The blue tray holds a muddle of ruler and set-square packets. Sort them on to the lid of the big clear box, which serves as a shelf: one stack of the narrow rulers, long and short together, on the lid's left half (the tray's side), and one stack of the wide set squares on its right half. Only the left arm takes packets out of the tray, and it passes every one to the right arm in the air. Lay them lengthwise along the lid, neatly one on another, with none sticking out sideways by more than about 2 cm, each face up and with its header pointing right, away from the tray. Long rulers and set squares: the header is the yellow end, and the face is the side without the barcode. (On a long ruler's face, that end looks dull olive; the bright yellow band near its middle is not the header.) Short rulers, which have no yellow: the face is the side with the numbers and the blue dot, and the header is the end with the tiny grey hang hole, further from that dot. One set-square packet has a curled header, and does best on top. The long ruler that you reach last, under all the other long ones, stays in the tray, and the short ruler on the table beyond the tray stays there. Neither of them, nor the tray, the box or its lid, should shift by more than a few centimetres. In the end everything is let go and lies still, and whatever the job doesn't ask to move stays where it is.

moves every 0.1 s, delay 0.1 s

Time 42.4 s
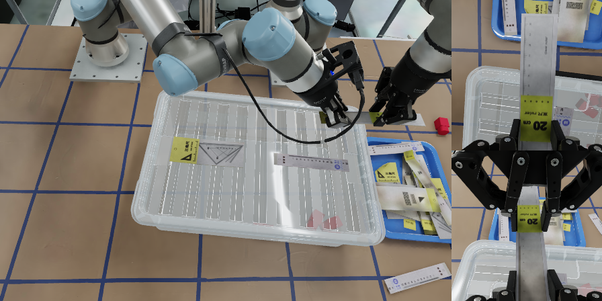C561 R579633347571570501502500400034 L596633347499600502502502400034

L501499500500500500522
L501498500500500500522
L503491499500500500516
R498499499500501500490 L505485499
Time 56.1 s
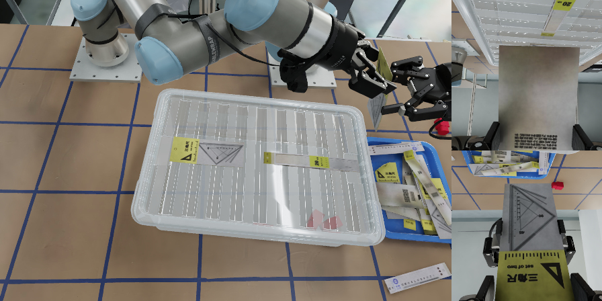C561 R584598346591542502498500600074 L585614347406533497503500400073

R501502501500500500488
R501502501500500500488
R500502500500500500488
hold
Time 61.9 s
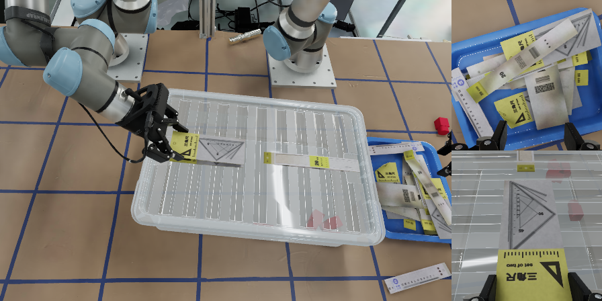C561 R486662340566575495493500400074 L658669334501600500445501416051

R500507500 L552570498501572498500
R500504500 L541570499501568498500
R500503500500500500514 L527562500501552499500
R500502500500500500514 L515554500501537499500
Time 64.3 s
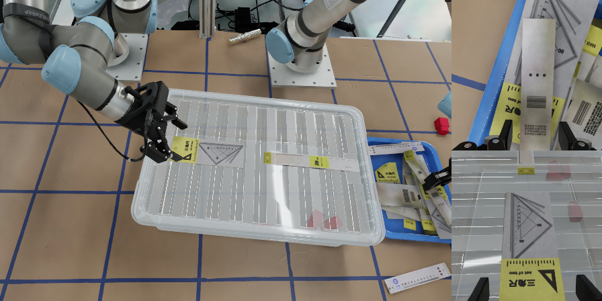C561 R486656340565575496493500400087 L670698333503600499404503472051

R493466499 L500510500
R493467499 L500506501
R494473499 L500504501500500500472
R495479500 L500502501500500500472
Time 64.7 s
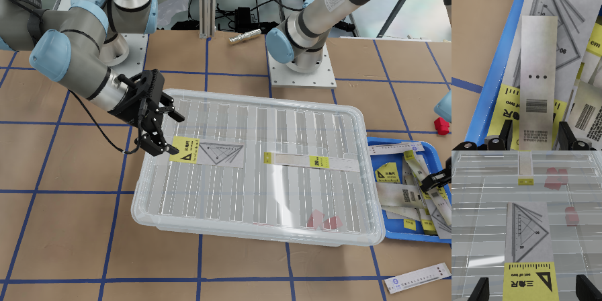C561 R484650340565575496493500400087 L670699333503600498404503472051

R497486500 L500501501500500500472
R498492500
R499495499 L500500500500500500484
R499497499 L500500500500500500489
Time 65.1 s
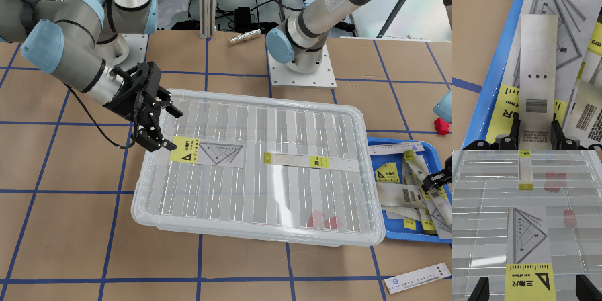C561 R484647340565575496493500400087 L670700333503600498404503472034

R499498499 L500500500500500500489
L500500500500500500489
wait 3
R500496500 L500497500
R500492500 L500493500
R501472500501500500472 L500476500
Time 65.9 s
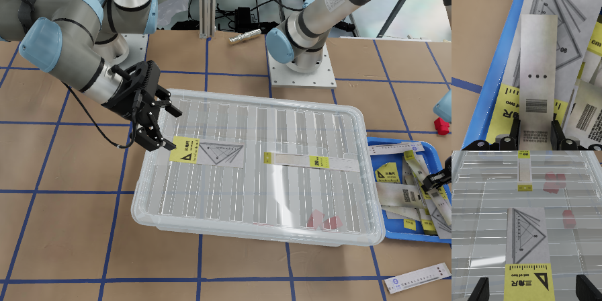C561 R483645340566575495493500400087 L670700333503600499404502472034

R502454500501500500472 L500459500
R509433501504503499472 L500433499500499501490
R516418502506506499490 L500414499500498502490
R529408504515515496481 L489399501500490510490
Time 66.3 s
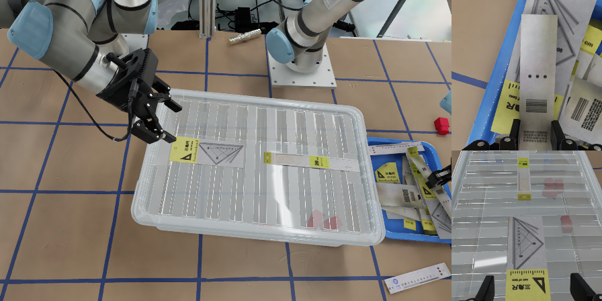C561 R485631340566575496490503401062 L670687333502600499404501472034

R540402505522524494495 L479389502500482517490
R553399506534535492500 L455384507504469529490
R563398507544544490500 L434381510507459539490
R569405508553550488500 L413379514514452547490
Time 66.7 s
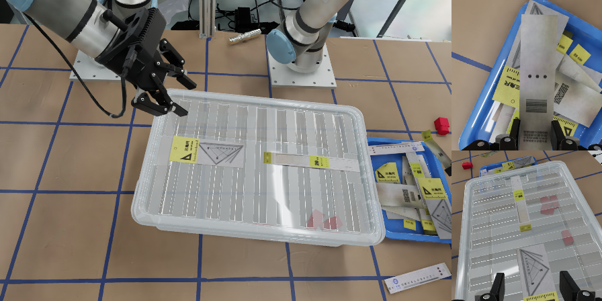C561 R494610340569573496471523407059 L663664334485599499411486456034

R574414508560554487500 L399377517519449552490
R577435508565556486500 L390378518527449554490
R580452508570558486500 L385380518532451555490
R584468508575560486500 L384396518539455555490
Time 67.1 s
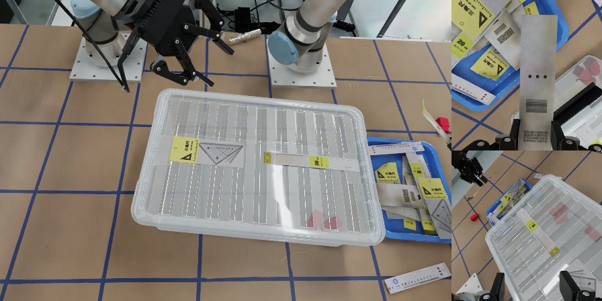C561 R509592342574567497444559442059 L639637338444583500449466421034

R588480508581561485500 L384411518543460555490
R592488508586562485500 L385436518542468549490
R596493509592564485500 L386456518540475543490
R600496509598564485500 L395473516530483532490
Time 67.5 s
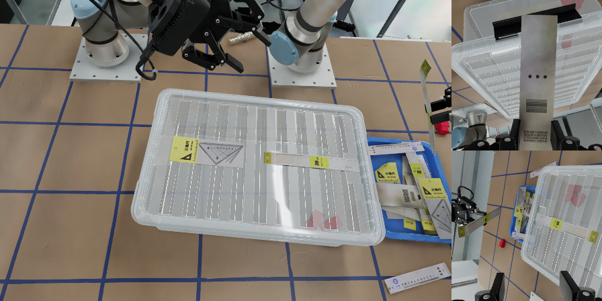C561 R525587343580560499440580502059 L607617343412547500493486401034

R605498510603565485500 L404484515521489521490
R606499511607564485500 L427491512513494512490
R608499511610563485500 L446495510507497506490
R602500512606558486500 L466497507503499503490
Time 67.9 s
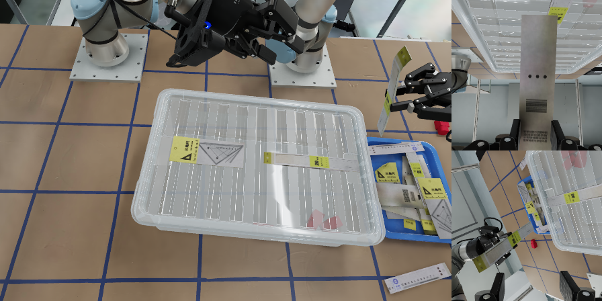C561 R537587343584555500453573550059 L589614346406534499501499400034

R596500512601554487500 L480498504
R585501511590546488500 L490498502
R573501510578539490500 L495498501
R559502509564531492500 L497498501
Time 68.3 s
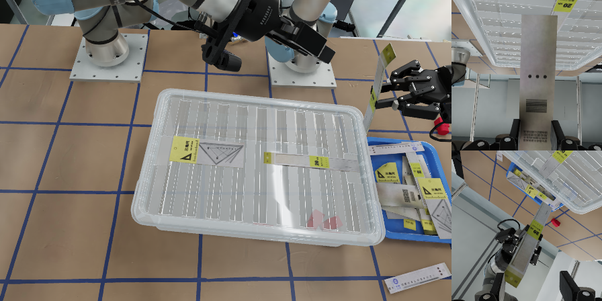C561 R552586345588547501480535592059 L585614347406533499501500400034

R546502508549523494500 L498498501
R532502506535516495500 L499498501
R520502504521509497500
R511503503511504498500
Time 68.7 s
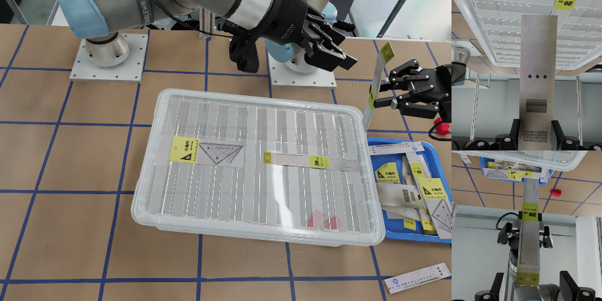C561 R560586346590543502496504600059 L584613347406533499501500400034

R506503502505502499500
R504503501
R502503501
R502503501
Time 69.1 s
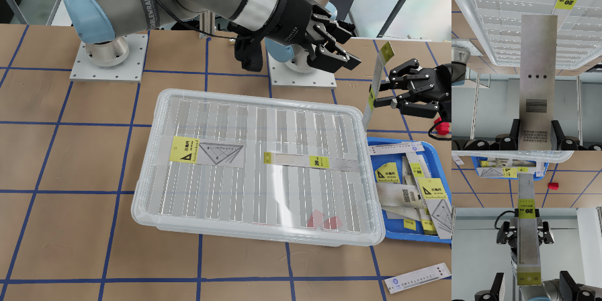C561 R562586346591542502498500600059 L584613347406533499501500400034

R501503500
R500502500
hold
hold
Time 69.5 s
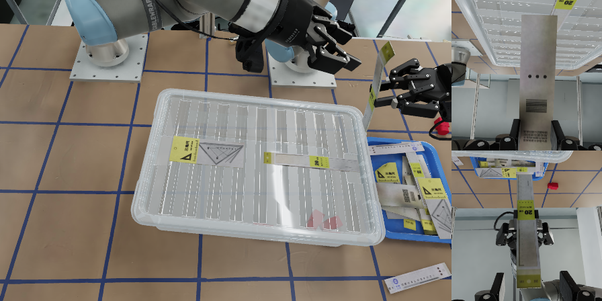C561 R562587346591542502498500600059 L584613347406533499501500400034

hold
hold
hold
R502502499
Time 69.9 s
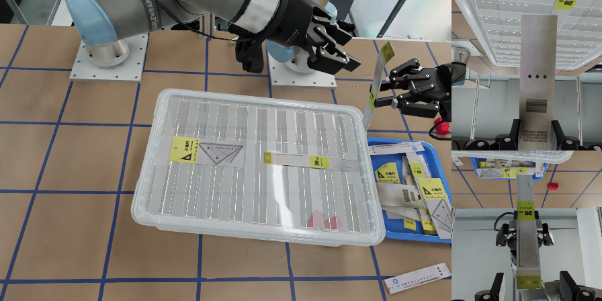C561 R562587346591542502498500600059 L585613347406533499501500400034

R504504499
R513511499500499500500
R521517498
R529519499
R535520500
R538519500
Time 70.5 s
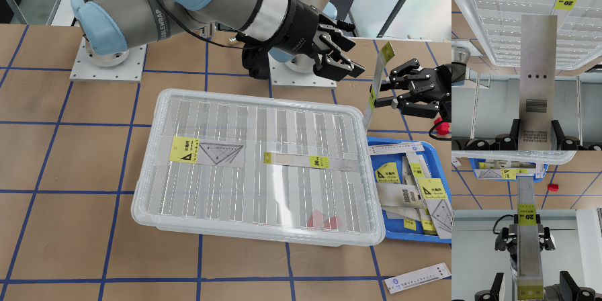C561 R568592346590542503497500600059 L585613347406533499501500400034

R540519501
R534515501
R527512501
R518508501
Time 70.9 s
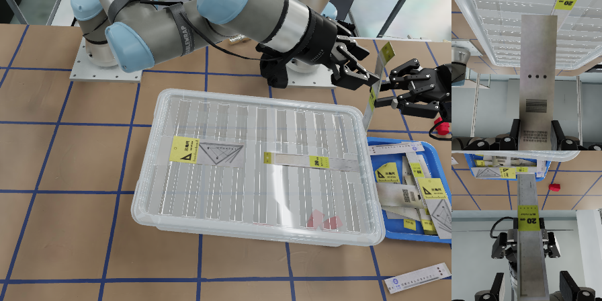C561 R576596346590542503497500600059 L585613347406533499501500400034

R512504501
R507502500499499500463
R505501500499499500463
R503500500500500500463
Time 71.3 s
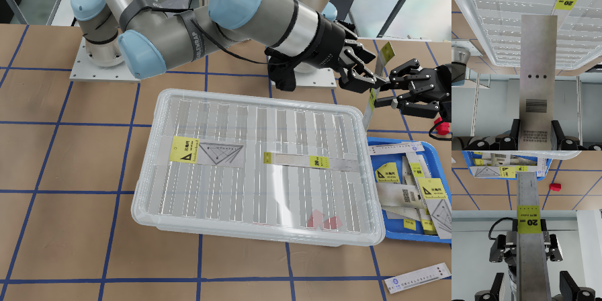C561 R578597346590542503496500600055 L585613347406533499501500400034

hold
R501500500500500500473
R501500500500500500487
R501500500500500500489
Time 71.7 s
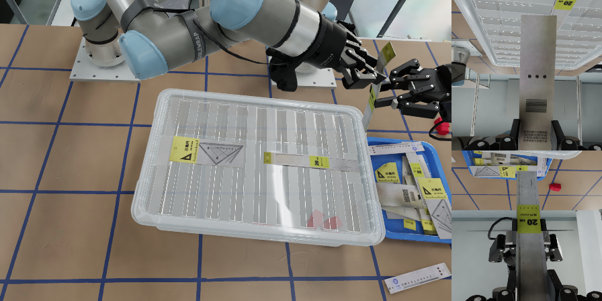C561 R579597346590543503496500600034 L585613347406533499501500400034

R501500500500500500489
R500500500500500500466 L500500500500500500522
R500500500500500500466 L500500500500500500522
R500500500500500500466 L502500500500500500522
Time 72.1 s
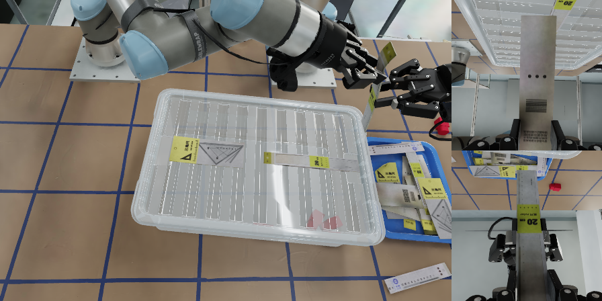C561 R579597346590543503496500600034 L585613347406533499501500400034

L503499500500500500522
L518495500500500500516
R499500500 L533490499
R490502496 L560486494500500498500
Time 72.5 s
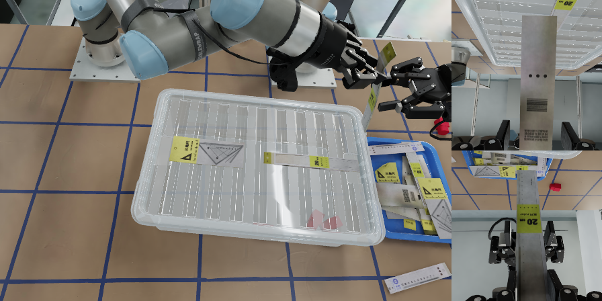C561 R579597346590543503496500600034 L588612347406533499501500400056

R481505492 L582484490500500496500
R467512487496498500490 L592493484501500486531
R456516483492496500490 L596502481501500476531
R448525480480491502490 L595526478501499464531
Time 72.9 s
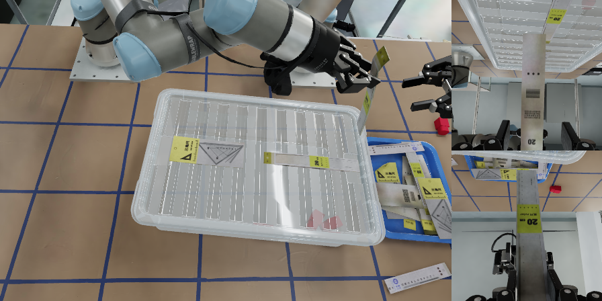C561 R574599344590543503495502600034 L605610344408539500501500400056

R443533478470486503490 L593546476501499455531
R442541478455479505490 L590565475501499449520
R442546478443472506490 L589576475501499446506
R453549482434466507490 L573583479500499444500
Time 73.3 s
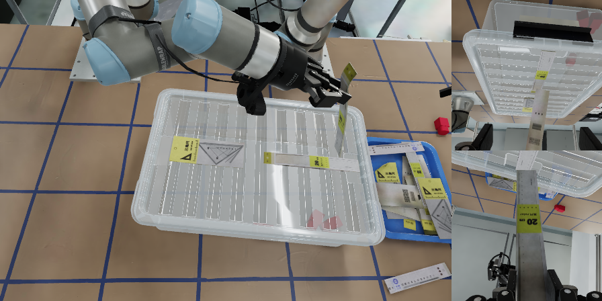C561 R559609338588547503479535591034 L630625338433574501500502400087

R462551486428461509490 L559585483500499443500
R475553491425457510490 L540583488500498444500
R484555495422453511490 L526579493499498446500
R490557497420450511490 L515561496499498455500
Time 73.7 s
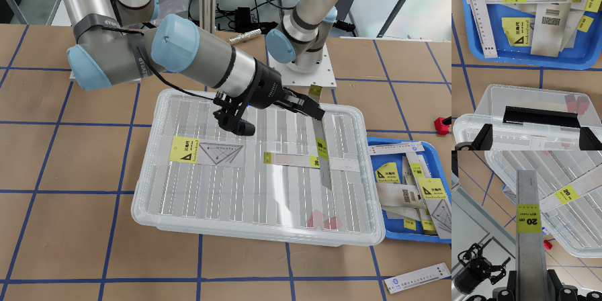C561 R552620335584554501453573550034 L641646335474596501501502400087

R494559499419446512490 L508544498499499464500
R497562500419443513490 L504526499499499476500
R498563500419440513490 L502514499499499485500
R499564500419437514490 L501506499499499492500
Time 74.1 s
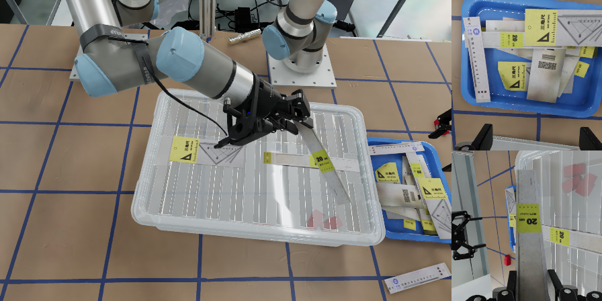C561 R551632335579561499439578483034 L642654335497600501502501400087

R499564500420435515490 L501502499499500496500
R499562500422434515490
R499560500425434515490
R499553501434439514490
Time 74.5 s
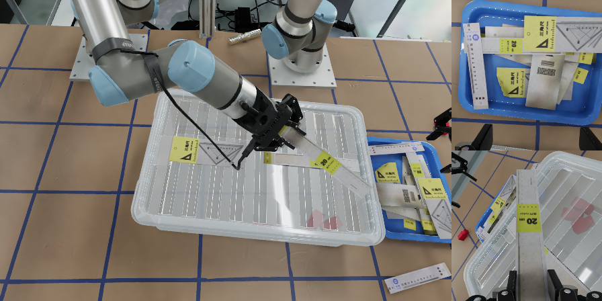C561 R551645335573568497455545423034 L642655335500600500502500400087

R499546501442445513490
R499536501456457510490
R499525501469469507490
R500515500482482504490
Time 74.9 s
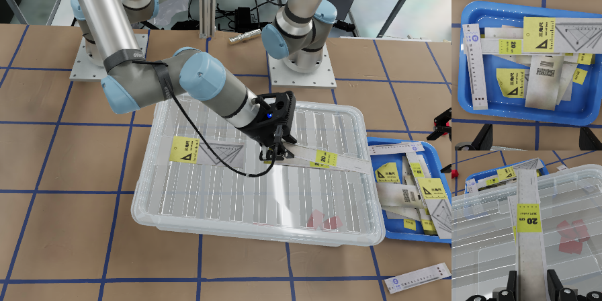C561 R551653335568573496484509402034 L642655335500600500502500400087

R500509500490490502490
R500505500495495501490
R500503500497498501490
hold
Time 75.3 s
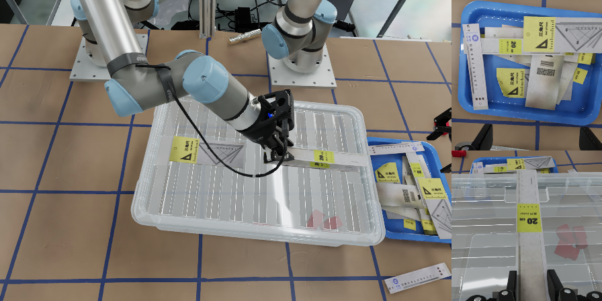C561 R551655335567574495493500400034 L642655335500600500502500400087

hold
hold
hold
hold
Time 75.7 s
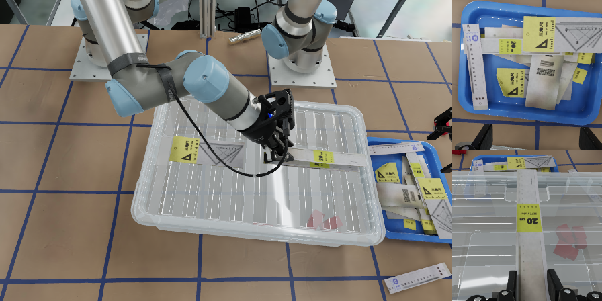C561 R551656335567574495493499400034 L642655335500600500502500400087

hold
R500500500 L501504506502497499500
R500502501 L503507511504494499500
R500505501 L507522528506492498464
R500508501 L511536544507490498464
R500511500 L514550558506492499464
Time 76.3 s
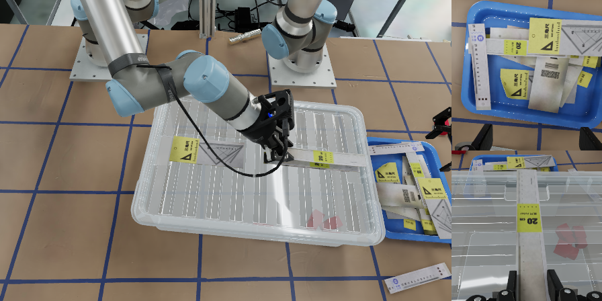C561 R551657335567574495493500400034 L644659340501600504508504400082

R500513500 L517559566504494499490
R500512500 L518565571502497499475
R500510500 L518569573501499500490
R500507500 L515570563
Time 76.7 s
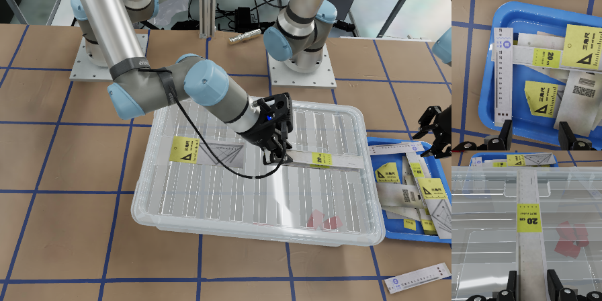C561 R551659335567574495493500400034 L648672354501600506512506401051

R500505500 L511571552
R500503500500500500522 L507563535
R500503500500500500522 L504555522
R500502500501500500522 L501539512
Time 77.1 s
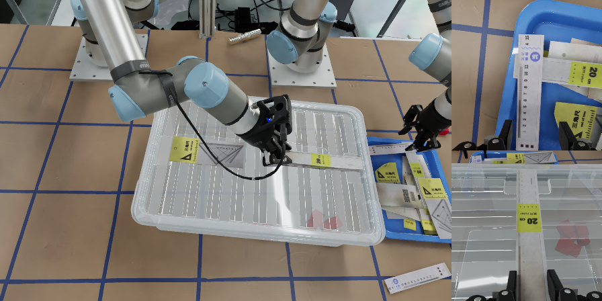C561 R551660335567574495493500400034 L651688365501600506512506401051

R500501500500500500522 L500526506
R500501500500500500521 L500515503
R500501500500499500507 L499508502
L499504502
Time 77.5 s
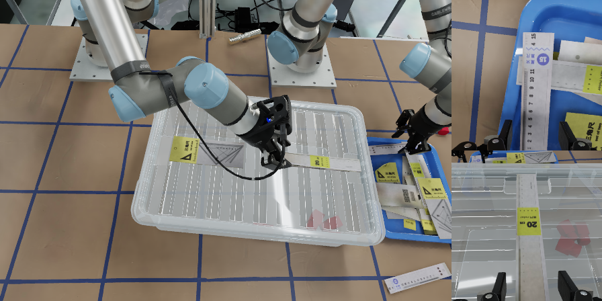C561 R551660335567574495492500400056 L651694367501600506512506401051

L499503501
L500502501
hold
hold
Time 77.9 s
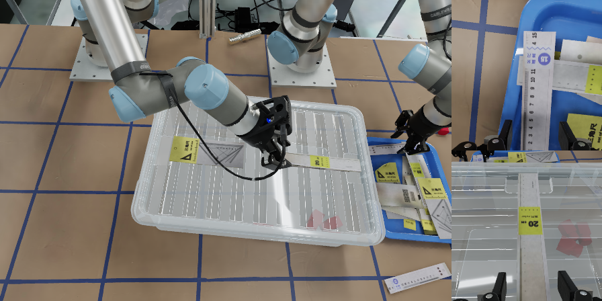C561 R551661335567574495493500400056 L651695367501600507512506401051

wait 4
R500498500 L499501500
R500496500 L499503501500500499500
R500489500 L499507501500500498500
R499481500 L499512502
R496473501 L499515501
R492468501 L499517501
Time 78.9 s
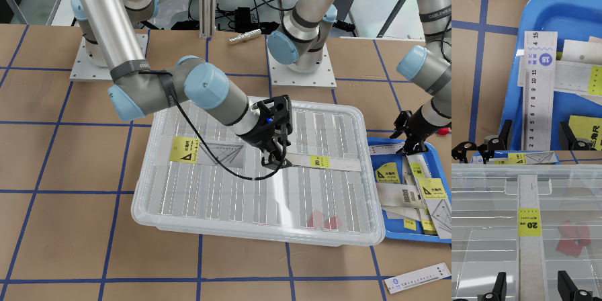C561 R550657335567574496493500400056 L651697367502600507512506401051

R488466501 L499516501
R485464501 L499514501
R483464502 L499510501
R481465502 L499506500
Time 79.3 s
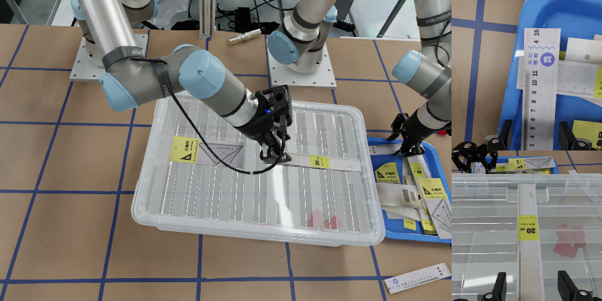C561 R548651335567574496493500400056 L651700368503600507512506401051

R484471502 L500503500501501499484
R487478501 L500502500501500499484
R491485501 L500501500500500499484
R494491501
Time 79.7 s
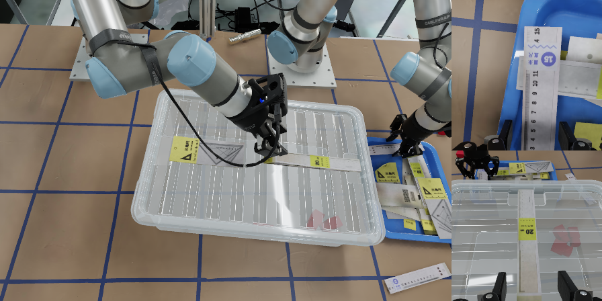C561 R544644335567574495493500400056 L651701368503600507511507401038

R497494501 L500500500500500500482
R498496501 L499500500500500500488
R499498501 L499500500500500500488
R499498501 L499500500500500500488
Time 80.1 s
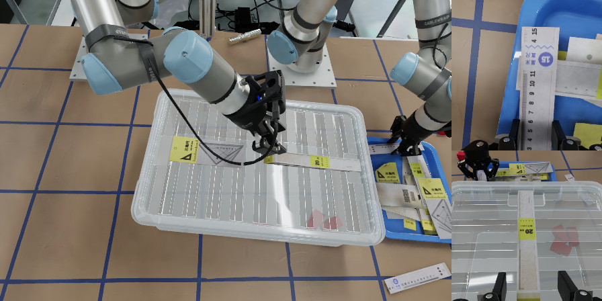C561 R543643335567574495493500400056 L651701368503600507512507401034

L499500500500500500489
L500500500500500501489
L500500500500500501489
hold
hold
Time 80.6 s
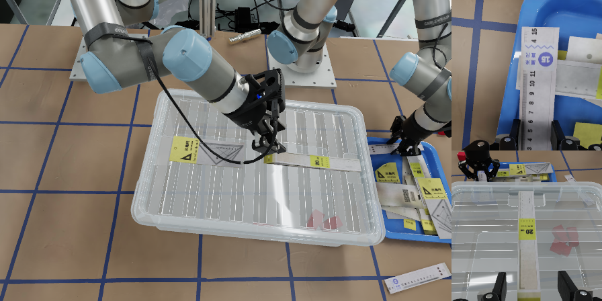C561 R543643336567574495493500400056 L651701368503600507512507401034

hold
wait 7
R501495500 L500496500
R501489500 L500491500
R506475502 L500472500
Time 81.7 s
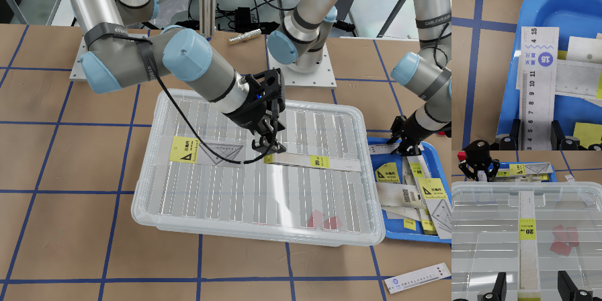C561 R543642335567574495493500400056 L651700368502600507511507401034

R511462504500499499500 L500452500
R526452511500495497500 L499429499500502500490
R540446516500491495500 L498413499500503501490
R553454522500491495500 L487401495500506502490
